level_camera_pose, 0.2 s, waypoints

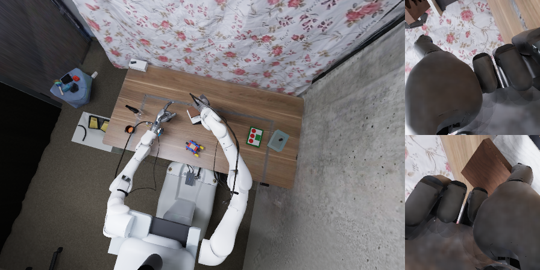R -2 1067 394, 28 95 11, 37 0 -93, 65, tips -34 -133 237, -33 -213 235, 0 -139 141, 17 -145 132, 34 -150 121. L -189 1149 410, 98 -10 20, -14 40 90, 97, tips -55 117 234, -58 232 229, -8 139 139, 10 147 132, 30 150 125. Camera 1305, 0 98 20, 100 0 0
R499767348528595511537500407065t500500500i500500500m500500500r500500500l500500500 L453787353598490520486540590097t500500500i500500500m500500500r500500500l500500500

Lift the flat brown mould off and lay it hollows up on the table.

R497765345516598511537504407021 L452785349598490520486540590084t502506501i503493503
